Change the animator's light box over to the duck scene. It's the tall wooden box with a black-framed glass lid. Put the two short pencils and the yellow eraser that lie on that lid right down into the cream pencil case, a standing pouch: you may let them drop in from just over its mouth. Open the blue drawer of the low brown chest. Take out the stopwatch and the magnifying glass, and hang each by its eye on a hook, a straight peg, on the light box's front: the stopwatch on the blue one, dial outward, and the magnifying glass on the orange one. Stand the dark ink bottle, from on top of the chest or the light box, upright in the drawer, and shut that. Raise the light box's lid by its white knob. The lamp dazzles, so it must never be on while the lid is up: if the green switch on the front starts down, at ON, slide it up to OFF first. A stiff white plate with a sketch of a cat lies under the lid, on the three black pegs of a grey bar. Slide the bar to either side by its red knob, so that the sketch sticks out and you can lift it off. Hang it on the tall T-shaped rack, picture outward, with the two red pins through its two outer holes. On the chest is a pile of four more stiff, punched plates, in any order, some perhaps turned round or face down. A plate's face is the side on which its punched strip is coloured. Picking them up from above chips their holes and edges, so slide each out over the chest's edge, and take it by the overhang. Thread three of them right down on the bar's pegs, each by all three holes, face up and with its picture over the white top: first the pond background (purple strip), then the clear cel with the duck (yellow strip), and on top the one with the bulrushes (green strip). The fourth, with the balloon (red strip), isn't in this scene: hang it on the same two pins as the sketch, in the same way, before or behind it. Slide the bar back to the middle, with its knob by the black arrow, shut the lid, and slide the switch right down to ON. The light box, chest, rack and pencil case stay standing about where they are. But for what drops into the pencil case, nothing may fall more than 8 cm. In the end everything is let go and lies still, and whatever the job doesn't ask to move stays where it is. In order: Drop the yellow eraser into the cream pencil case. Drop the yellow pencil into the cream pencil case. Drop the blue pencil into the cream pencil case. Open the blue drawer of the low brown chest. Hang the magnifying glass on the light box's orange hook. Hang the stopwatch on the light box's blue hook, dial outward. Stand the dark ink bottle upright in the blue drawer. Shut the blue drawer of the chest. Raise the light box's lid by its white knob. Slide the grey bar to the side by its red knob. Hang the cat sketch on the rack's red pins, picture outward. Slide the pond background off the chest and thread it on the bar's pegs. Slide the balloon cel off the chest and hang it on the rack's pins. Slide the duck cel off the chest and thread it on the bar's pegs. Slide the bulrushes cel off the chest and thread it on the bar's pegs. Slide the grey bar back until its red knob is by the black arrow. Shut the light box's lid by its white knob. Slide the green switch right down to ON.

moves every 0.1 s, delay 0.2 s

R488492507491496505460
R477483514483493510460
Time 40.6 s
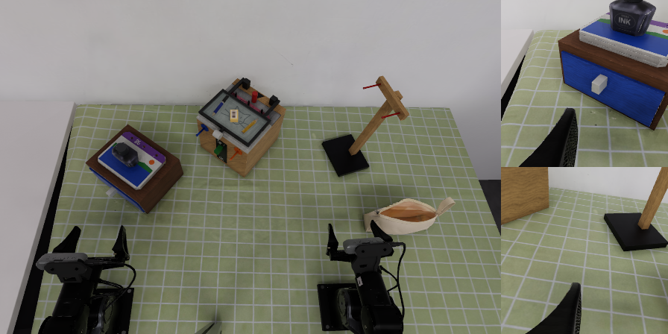C564 R576681298499537593599487506100 L424677293500521598600493502100

R463470529478491512460
R454463541478491512468
R450466548479494509482
R450470549482497506494
R450475549485499502500
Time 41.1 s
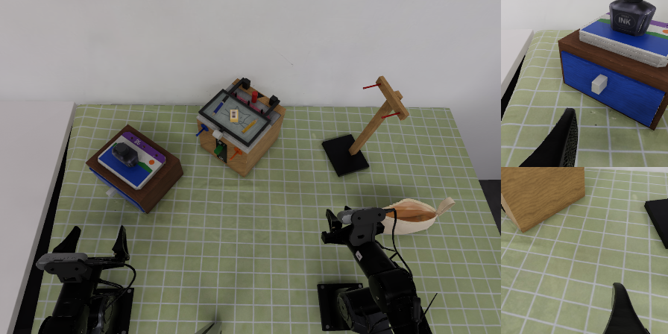C564 R561671308480562576598506520035 L424677293500521598600493502100

R448476548487500501500
R447477547491502500500
R448477547493503498500
R448477547496504497500
R449477548498505496500
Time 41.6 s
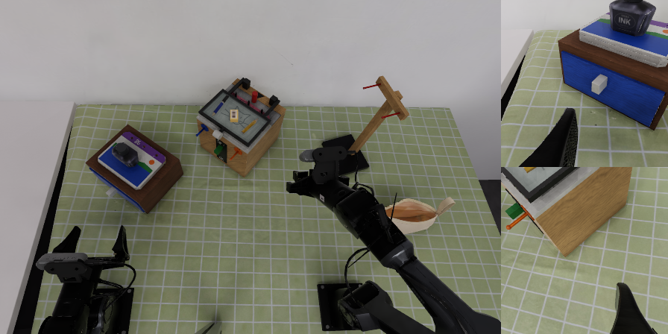C564 R538662328479576562598512519035 L424677293500521598600493502100

R452481546501506496500
R455484544502506495500
R461488540504507496500
R465491536504507496500
R471494531504506496500
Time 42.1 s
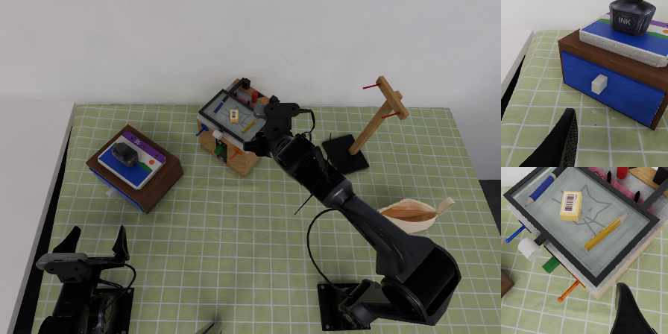C564 R516655347487577563599507512035 L424677293500521598600493502100

R475495528504506496500
R481497523504505496500
R484498519504504497500
R488498516504504497500
R490498514504503498500
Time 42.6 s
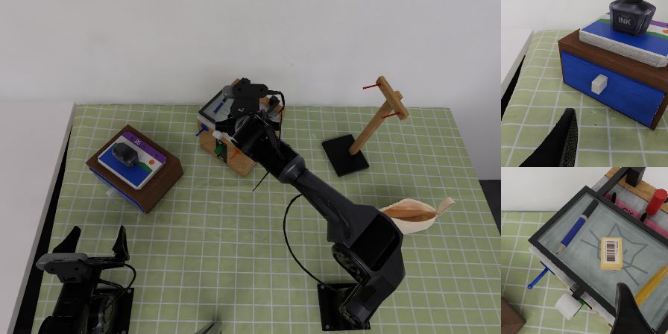C564 R505655357494574566600503506035 L424677293500521598600493502100

R493498511503503498500
R495498509503502498500
R497498507502502498500
R498497506502502499500
R499497505
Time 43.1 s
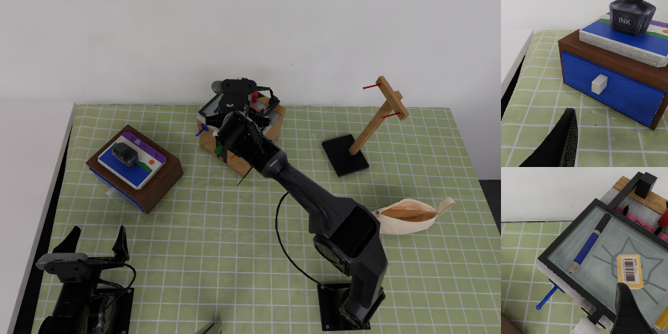C564 R501656361497573568600501503035 L424677293500521598600493502100

R499497504
R500497503
R500497503
R501496503
R501496502
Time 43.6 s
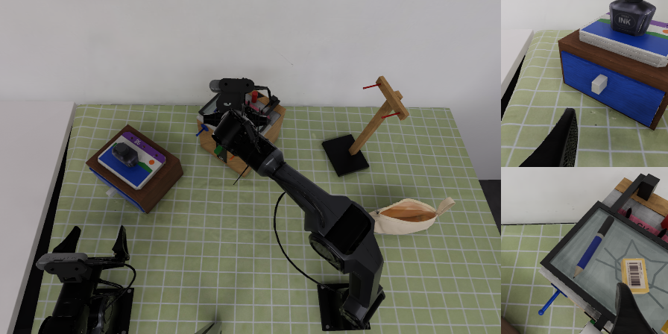C564 R500656361498573569600501502035 L424677293500521598600493502100

R501496502
R501497502
R501497502
R501497502
R501497502
R501497502
R501497502
R501498502
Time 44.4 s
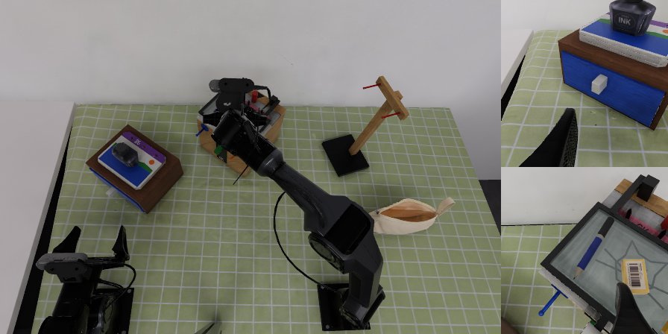C564 R500656362498572569600501502035 L424677293500521598600493502100

hold
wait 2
R501506507501500499500
R501514514
R500517517502499499500
R500517518
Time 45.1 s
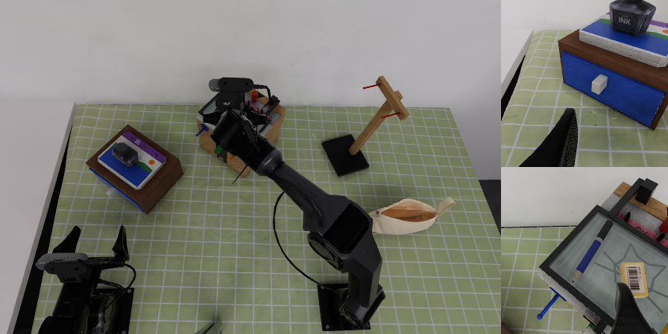C564 R500657363500572570600499501035 L424677293500521598600493502100

R500514514
R501512512
R501511508
R501511505
R501509503
